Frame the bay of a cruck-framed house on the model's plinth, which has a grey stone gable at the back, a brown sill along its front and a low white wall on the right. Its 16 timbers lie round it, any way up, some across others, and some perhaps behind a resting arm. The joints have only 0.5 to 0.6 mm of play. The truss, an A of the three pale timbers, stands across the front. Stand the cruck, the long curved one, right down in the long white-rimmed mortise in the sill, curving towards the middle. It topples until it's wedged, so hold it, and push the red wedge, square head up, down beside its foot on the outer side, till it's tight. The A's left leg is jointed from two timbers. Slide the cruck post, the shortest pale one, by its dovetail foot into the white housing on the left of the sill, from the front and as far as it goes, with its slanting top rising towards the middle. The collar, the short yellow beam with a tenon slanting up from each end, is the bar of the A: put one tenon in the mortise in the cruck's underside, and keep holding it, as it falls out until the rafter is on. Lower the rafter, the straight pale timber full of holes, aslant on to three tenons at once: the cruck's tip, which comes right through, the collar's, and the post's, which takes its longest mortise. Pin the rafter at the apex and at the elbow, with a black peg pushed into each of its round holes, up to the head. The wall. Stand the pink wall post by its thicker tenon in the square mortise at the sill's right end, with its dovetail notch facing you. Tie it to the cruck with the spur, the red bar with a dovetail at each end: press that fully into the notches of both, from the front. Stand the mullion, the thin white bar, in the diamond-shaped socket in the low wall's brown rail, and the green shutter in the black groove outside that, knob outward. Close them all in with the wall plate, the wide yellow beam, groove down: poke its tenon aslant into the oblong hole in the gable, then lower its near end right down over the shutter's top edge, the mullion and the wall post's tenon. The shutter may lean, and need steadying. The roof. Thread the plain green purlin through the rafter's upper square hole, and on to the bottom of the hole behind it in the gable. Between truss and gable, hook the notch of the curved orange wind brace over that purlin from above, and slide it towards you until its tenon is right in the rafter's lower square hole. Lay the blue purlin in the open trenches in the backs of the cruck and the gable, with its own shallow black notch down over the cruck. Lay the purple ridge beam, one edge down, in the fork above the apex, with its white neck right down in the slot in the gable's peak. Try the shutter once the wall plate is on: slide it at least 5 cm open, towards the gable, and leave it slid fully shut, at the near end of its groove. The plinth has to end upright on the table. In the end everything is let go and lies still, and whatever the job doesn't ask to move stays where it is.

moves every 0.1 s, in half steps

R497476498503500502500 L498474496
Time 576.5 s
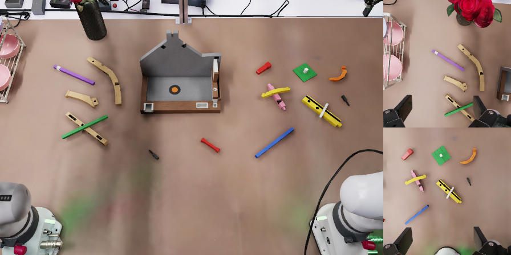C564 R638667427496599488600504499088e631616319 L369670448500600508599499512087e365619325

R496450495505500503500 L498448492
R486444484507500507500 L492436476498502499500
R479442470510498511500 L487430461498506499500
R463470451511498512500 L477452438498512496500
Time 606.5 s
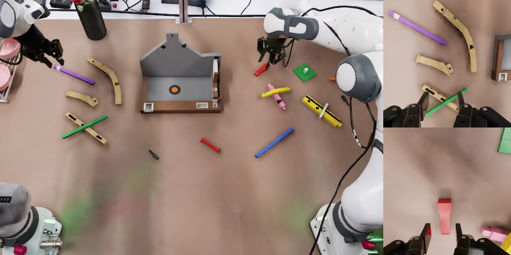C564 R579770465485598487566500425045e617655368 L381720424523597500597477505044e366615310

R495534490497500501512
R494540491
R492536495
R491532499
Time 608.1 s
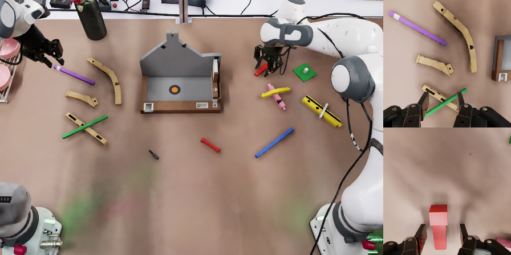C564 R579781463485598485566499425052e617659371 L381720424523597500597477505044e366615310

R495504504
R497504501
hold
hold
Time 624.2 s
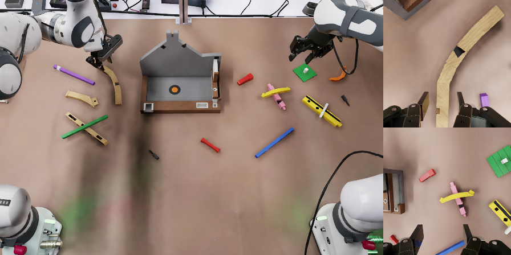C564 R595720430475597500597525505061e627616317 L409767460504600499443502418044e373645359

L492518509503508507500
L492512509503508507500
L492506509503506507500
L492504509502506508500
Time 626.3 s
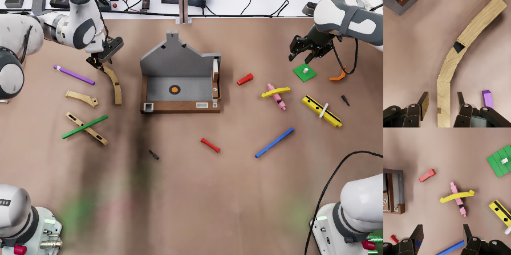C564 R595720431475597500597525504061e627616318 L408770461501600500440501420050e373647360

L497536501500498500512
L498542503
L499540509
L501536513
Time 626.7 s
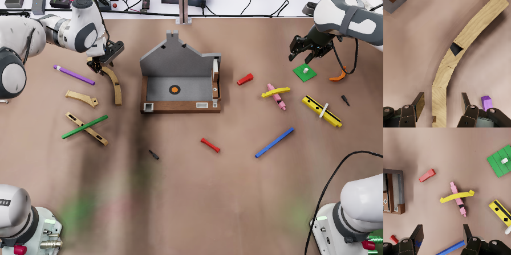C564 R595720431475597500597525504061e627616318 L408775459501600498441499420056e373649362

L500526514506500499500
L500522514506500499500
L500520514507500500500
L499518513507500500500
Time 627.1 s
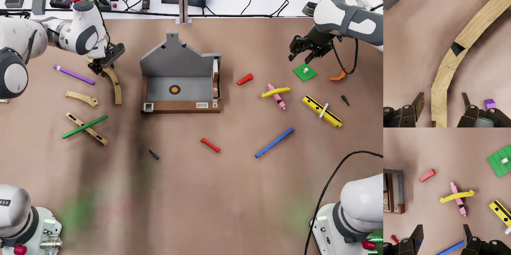C564 R595720431475597500597525504061e627616318 L408778460501600498441499420056e373651363

L500520512
L501520510
L499520509
L498518511
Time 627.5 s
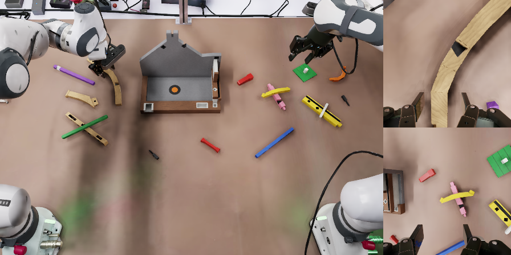C564 R595720431475597500597525504061e627616318 L408780460500600499441499420056e373652363

L498514511
L498510511
L500506512
L500506512
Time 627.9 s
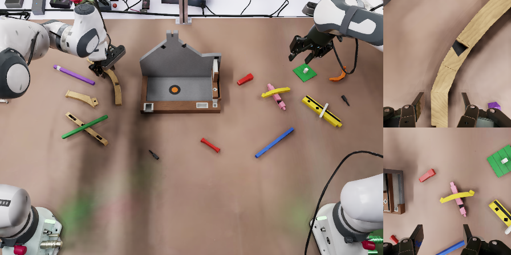C564 R595720431475597500597525504061e627616318 L408780460501600500441500420056e373653364

L499506509
L500506504
hold
hold
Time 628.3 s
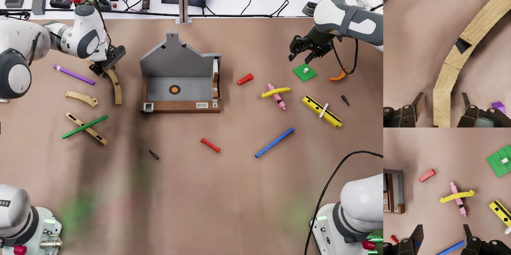C564 R595720431475597500597525504061e627616318 L408781461501600501441501420056e374653364

hold
hold
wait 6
L499498497498500499460
L499498497498500499460
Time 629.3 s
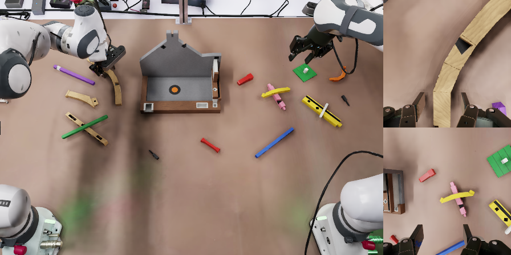C564 R595720431475597500597525504061e627616318 L408781461501600501441502420047e374653364

L499498497498500499460
L499498497498500499460
L499498497498500499475
L499498497498500499475
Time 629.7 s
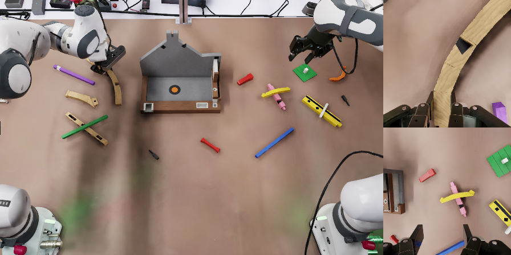C564 R595720431475597500597525504061e627616318 L408781461501600501441502420024e374653364

L499498497498500499475
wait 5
L502498497
L504498498
L504498498
L503498499
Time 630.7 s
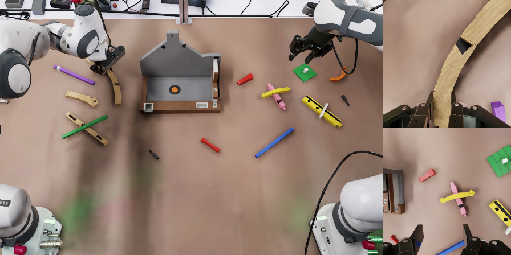C564 R595720431475597500597525504061e627616318 L408781461501600501441501419024e374653364

hold
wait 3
L502482501
L502468501
L500454500
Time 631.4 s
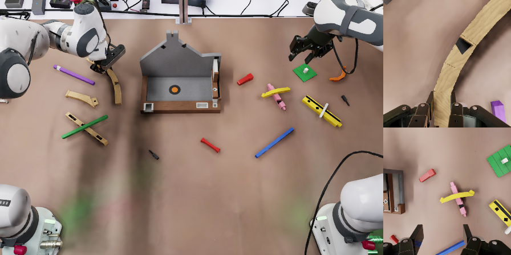C564 R595720431475597500597525504061e627616318 L408780461501600501441501420024e373652364

L499446497
L500436496511500502490
L503432495522502502490
L515424484536502503490
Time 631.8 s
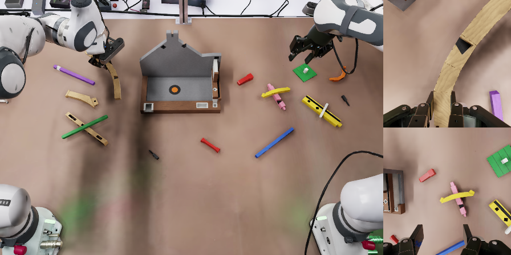C564 R595720431475597500597525504061e627616318 L409770464502600506440506420024e373647360

L525418471548502506490
L544412452554502508490
L561406437557502510490
L581404423556502509490
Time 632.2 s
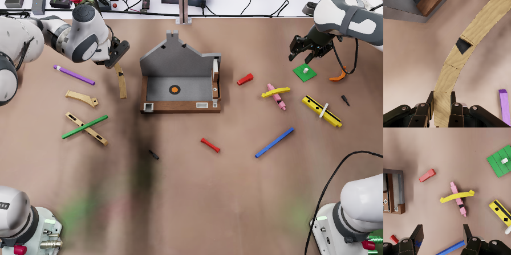C564 R595720431475597500597525504061e627616318 L418758462500595531438524425024e377636350

L594404418553500505490
L592416421546500503490
L585428428538502500490
L576440439532502499490
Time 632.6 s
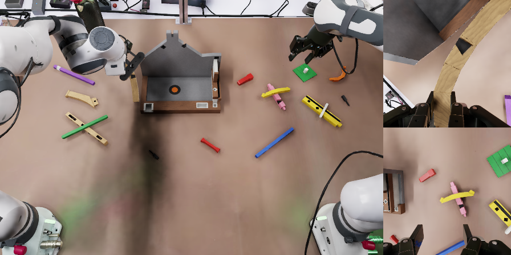C564 R595720431475597500597525504061e627616318 L432746452496586552436538433024e385628337

L551460456521502497490
L552464459521502497490
L553464458523504498490
L563460452524504499490
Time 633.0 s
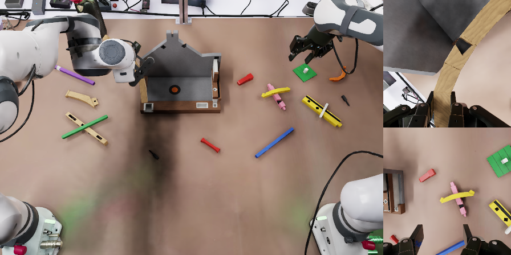C564 R595720431475597500597525504061e627616318 L441741448497579561436545438024e388626332

L552466455520502498490
L555462454519502500490
L556460452522502499490
L564456451523502500490
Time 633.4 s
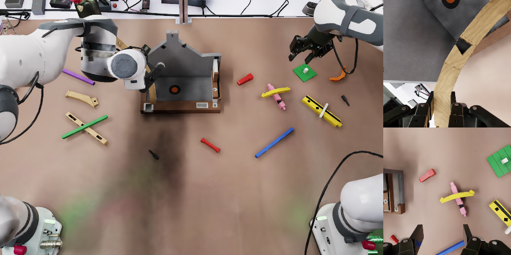C564 R595720431475597500597525504061e627616318 L451736443497574568435550443024e390625327

L550464458519502500490
L557464455520502498490
L563462457523504498490
L571458455526504500490
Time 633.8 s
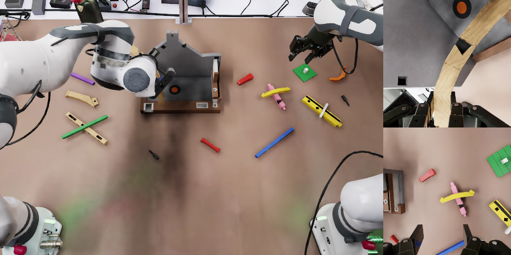C564 R595720431475597500597525504061e627616318 L459731438496567574435554447024e391624324

L559466462522504499490
L567464462523504498490
L572462465525506497490
L580458463529506499490
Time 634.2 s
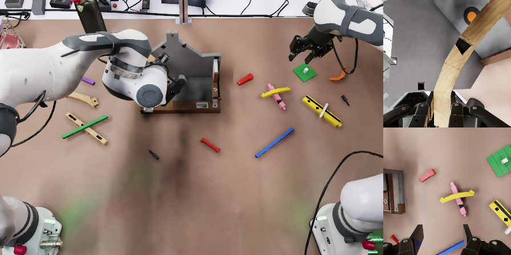C564 R595720431475597500597525504061e627616318 L468726433495559580434558453024e394623321

L567466469524506499490
L575470467525506497490
L581472468528506496490
L590472467533508497490
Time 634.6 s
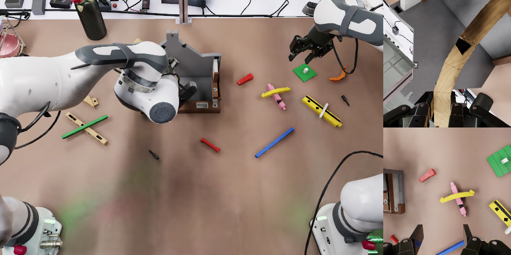C564 R595720431475597500597525504061e627616318 L476720427495550587433563460024e396623318

L578482473527508498490
L586490472532508499490
L592496473536508499490
L590498476536508499490
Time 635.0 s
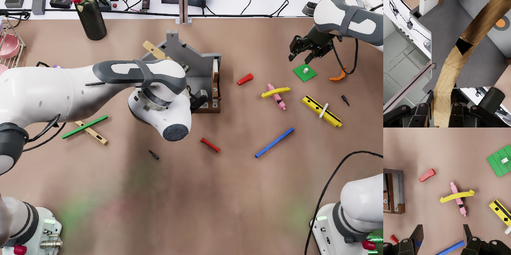C564 R595720430475597500597525504061e627616318 L485716422495536593432567470024e401625316

L594512474543510499490
L592522478548510499490
L573526485537510497490
L563540490534512498490
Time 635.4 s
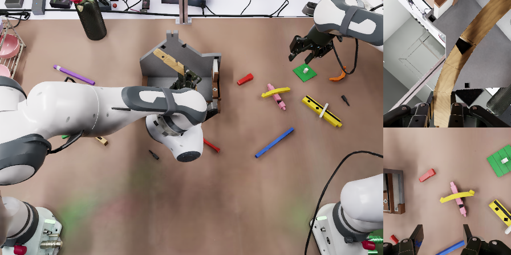C564 R595720430475597500597525504061e627616318 L493718418495518598430570484024e411631316

L553542495532512499490
L542534501530510498490
L538534500524510499490
L538532500520512498490
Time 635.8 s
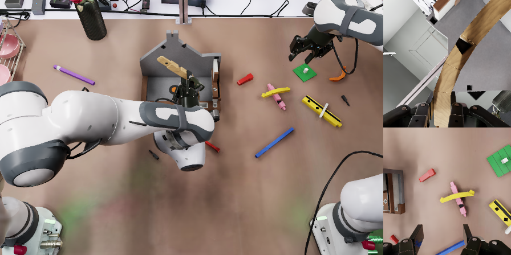C564 R595720430475597500597525504061e627616318 L495722417495506600429570493024e417637317

L535528501515512498490
L532522501514512497490
L532522501509512496490
L531522500508512495490
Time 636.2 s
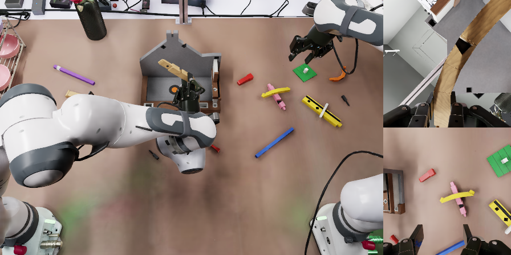C564 R595720430475597500597525504061e627616318 L496725417495502600429570495024e420640318

L531524500508512495490
L529520499507512497490
L529518499507512497490
L530514498507512497490
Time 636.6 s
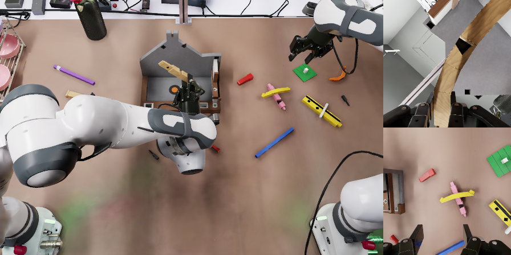C564 R595720430475597500597525504061e627616318 L496727418495502600429570496025e421641318

L530510498507512497490
L530508498507512497490
L530508498507512497490
L524510499505510496490
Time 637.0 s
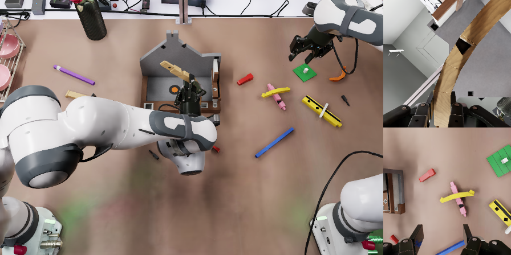C564 R595720430475597500597525504061e627616318 L498727417498499600429571499025e422641318

L517510499502506497490
L509508501
L505502503
hold
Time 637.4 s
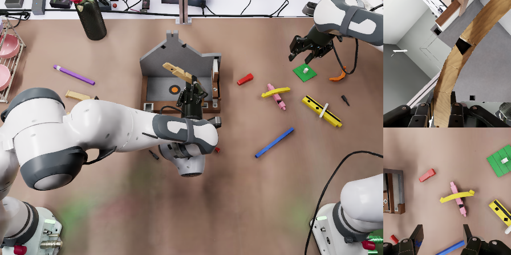C564 R595720430475597500597525504061e627616318 L500728417500498600430571502025e424643318

hold
hold
hold
L496502500
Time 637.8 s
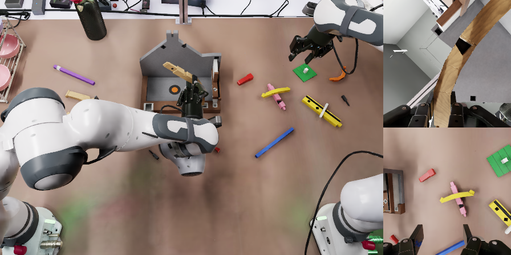C564 R595720430475597500597525504061e627616318 L500728417501498600430572502025e423643318

L496500500
L496500500
L496498500
L496498500
L496502500
L494506501
L494510501
L494514499
L494512499
L495512497
L497512498
L497510498
L497510498
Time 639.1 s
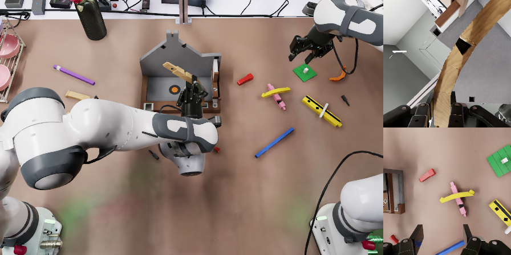C564 R595720430475597500597525504061e627616318 L500729418501499600430571501025e423643318

L497510498
L497508498
L498504499
hold
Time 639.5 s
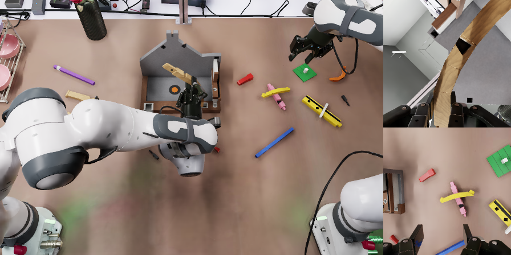C564 R595720430475597500597525504061e627616318 L499731418501499600430571501025e424644318

hold
L500496500
L500496500
L500496500
L501496498
L501494498
L500494500
L500496500
hold
